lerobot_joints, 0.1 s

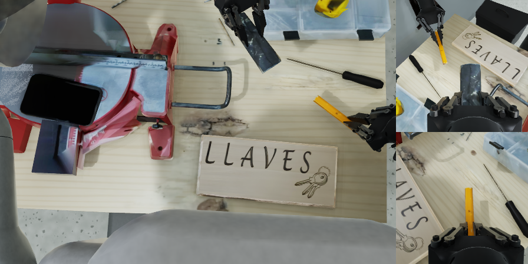R joints 13 -7 -81 116 48 -22 -26, 334 -310 56, 30 41 -86, 80 -60 -1, 13. L joints 145 82 -101 -63 -39 -8 78, 446 -94 203, -40 -29 -87, -59 81 0, 31. Camera 112 -9 1029, 19 1 -98, 4 -100 0
{"right_j1.pos": 13.2, "right_j2.pos": -7.2, "right_j3.pos": -80.8, "right_j4.pos": 116.0, "right_j5.pos": 48.1, "right_j6.pos": -21.7, "right_j7.pos": -25.6, "right_grip.pos": 14, "left_j1.pos": 145.4, "left_j2.pos": 81.6, "left_j3.pos": -101.2, "left_j4.pos": -63.4, "left_j5.pos": -38.8, "left_j6.pos": -8.3, "left_j7.pos": 78.2, "left_grip.pos": 35}

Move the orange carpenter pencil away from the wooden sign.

{"right_j1.pos": 13.0, "right_j2.pos": -4.1, "right_j3.pos": -82.7, "right_j4.pos": 112.2, "right_j5.pos": 54.0, "right_j6.pos": -21.6, "right_j7.pos": -19.0, "right_grip.pos": 0, "left_j1.pos": 144.6, "left_j2.pos": 81.9, "left_j3.pos": -99.6, "left_j4.pos": -63.2, "left_j5.pos": -40.4, "left_j6.pos": -9.2, "left_j7.pos": 77.5, "left_grip.pos": 23}
